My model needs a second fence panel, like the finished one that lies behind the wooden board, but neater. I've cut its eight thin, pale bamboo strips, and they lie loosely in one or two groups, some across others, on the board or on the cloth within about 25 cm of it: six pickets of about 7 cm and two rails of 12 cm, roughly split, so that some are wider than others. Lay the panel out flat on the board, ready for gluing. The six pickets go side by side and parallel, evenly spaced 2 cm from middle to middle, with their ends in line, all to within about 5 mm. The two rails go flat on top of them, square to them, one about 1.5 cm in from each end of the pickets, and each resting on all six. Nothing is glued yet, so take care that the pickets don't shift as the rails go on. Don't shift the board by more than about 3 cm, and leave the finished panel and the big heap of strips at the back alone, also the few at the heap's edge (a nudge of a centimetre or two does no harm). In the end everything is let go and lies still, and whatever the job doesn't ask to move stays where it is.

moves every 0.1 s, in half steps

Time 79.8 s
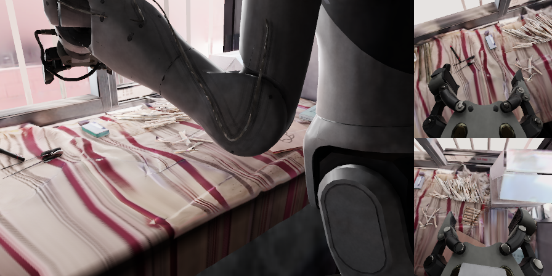C524 R544546530437555555567502574121e632543442 L434544432465561571591502542121e519538354

L524514509489496493460
L548526521479494486460
L565526534479498487460
L562526533484498490460e500500494
L564530533486498490460e498498486
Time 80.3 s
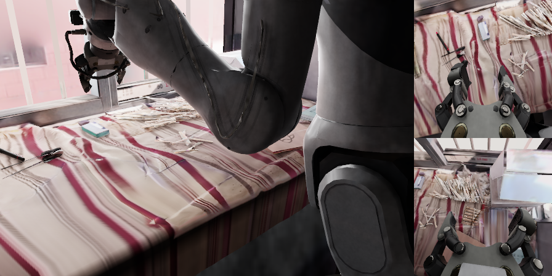C524 R544546530437555555567502574121e632543442 L446551437469574559588499547055e521539357

L545524518488500493460
L546522519488500493471
L553528523485496492484
L567530534484498490495e494500508
L547518525491500492500e482498495
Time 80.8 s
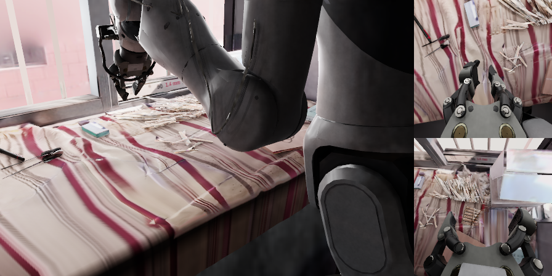C524 R544546530437555555567502574121e632543442 L458557442473583549587498550018e521539358

L542520521488500493500
L551528522485496492500
L561532527483500493500e372460458
L543524516486502496500e397464471
L535522512485502498500
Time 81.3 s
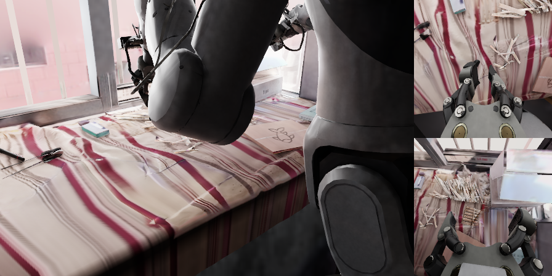C524 R544546530437555555567502574121e632543442 L471564448479590538585497553018e500532352

L553528523485498492500
L556532525483500493500
L537520518488502495500e434460531
L534518517486500494500e438456542
L536520516483498493500
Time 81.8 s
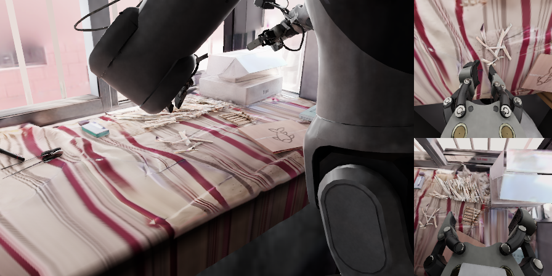C524 R544546530437555555567502574121e632543442 L484571453486596526583497556018e482522359

L537520518486500494500
L523514514491498497500
L522510512490498495500e475472541
L522510510488498493500
L513508509488498495500
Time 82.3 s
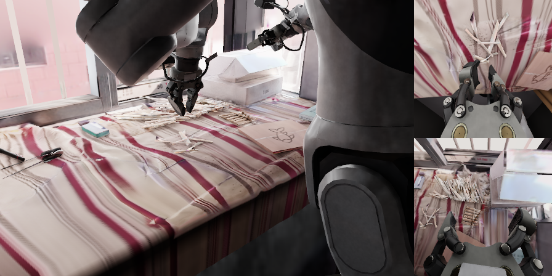C524 R544546530437555555567502574121e632543442 L490574456491598515581498558018e476516370

L515506508490498495500
L511506507493500496500
L508504506495500497500
L509504503489498493500
L514504504484496490500e484464543
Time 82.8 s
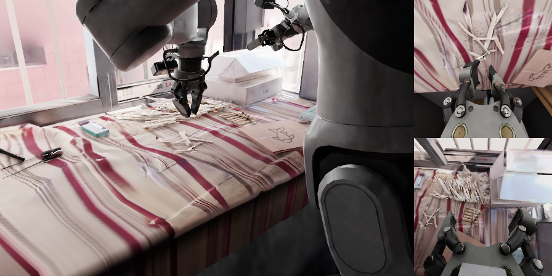C524 R544546530437555555567502574121e632543442 L493576457497600506580498560018e474512376

L508504506483496491500
L502502506491498497500
hold
hold
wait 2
L500500500500528500500
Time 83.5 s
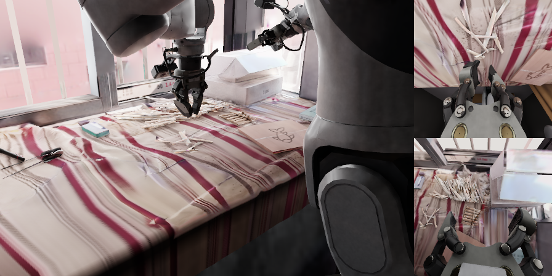C524 R544546530437555555567502574121e632543442 L494576458500600500581500558018e472508382

L500500500500554500500
L498500499500578500500
L495500497500596500500e478460511
L495500497500602500500e475452514
L489498499499602504500
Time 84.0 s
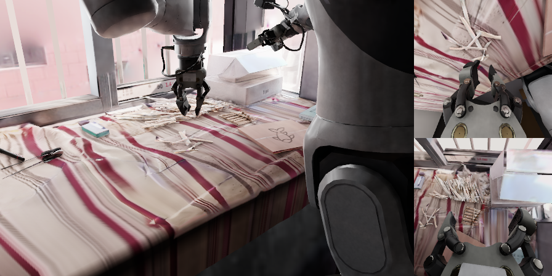C524 R544546530437555555567502574121e632543442 L495576458501600500598499479018e469501384

L493498498501602502500
L496500499501602502500
L493500498501602502500e486458515
L496500499501602502500e486456517
L466514504499572504500
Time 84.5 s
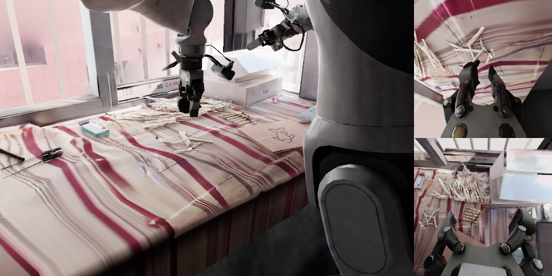C524 R544546530437555555567502574121e632543442 L494577458501600500541500409018e466493387

L444532509499540502500
L452528506498520501500
L456530507500518500500e501490510
L455534512500524500500e499470523
L445532506499522502500
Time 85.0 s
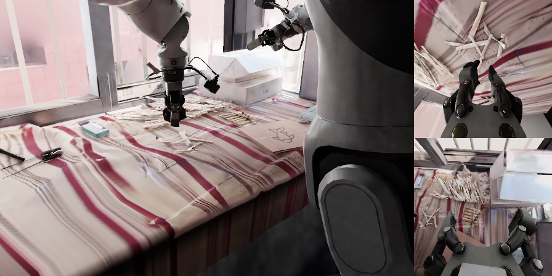C524 R544546530437555555567502574121e632543442 L483584460502600500520500402018e466490390

L458520505499514502500
L465514502499516502500
L470512505499520502500
L472510504499516502500
L476510503501514502500
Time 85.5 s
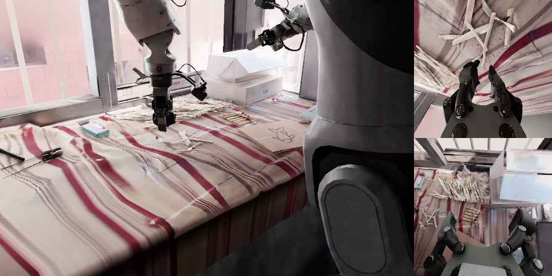C524 R544546530437555555567502574121e632543442 L475589462501600500503500400018e467484396

L482508501500512500500e506476521
L490504501e508470525
L487502500499510502500
L489508499499516502500
L490510501499518502500
